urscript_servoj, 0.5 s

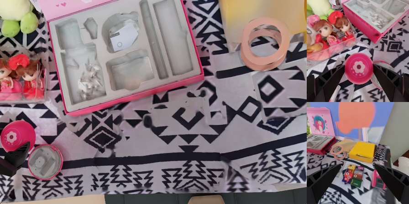R joints 5 50 -31 -121 50 9 34, 262 -403 208, 75 33 -57, 39 -92 -2, 89. L joints 132 -61 -129 -113 8 32 -66, 241 400 72, 42 -27 -87, -53 -85 0, 73. Camera 147 -18 904, 17 12 -98, -8 -99 -13
servoj([0.0940, 0.8692, -0.5464, -2.1191, 0.8806, 0.1487, 0.5954]) # right
rq_move(2) # right
servoj([2.3119, -1.0727, -2.2542, -1.9678, 0.1331, 0.5584, -1.1534]) # left
rq_move(47) # left

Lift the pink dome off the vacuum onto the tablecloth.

servoj([2.2292, -1.0401, -2.1876, -1.8393, 0.1437, 0.5078, -1.1222]) # left
rq_move(60) # left
